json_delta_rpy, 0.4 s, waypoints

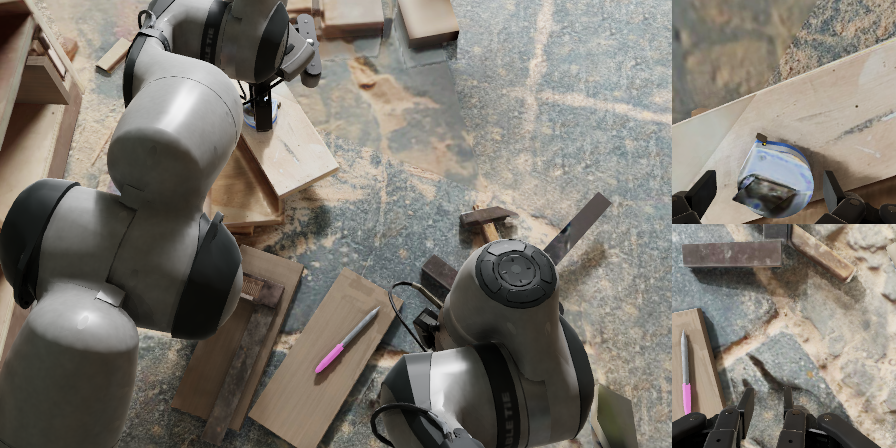R 349 -109 181, -1 0 -100, -51 -86 1, 29. L 751 273 74, -3 7 -100, -93 -36 0, 89. Camera 125 -3 1078, 40 9 -91, 22 -98 0

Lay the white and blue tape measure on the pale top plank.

{"right": {"position": {"x": -0.1, "y": 0.2, "z": 0.1}, "rotation": {"roll": -0.1, "pitch": 0.0, "yaw": 0.0}}, "left": {"position": {"x": -11.9, "y": 2.2, "z": 67.5}, "rotation": {"roll": -0.4, "pitch": -0.4, "yaw": 0.0}}}
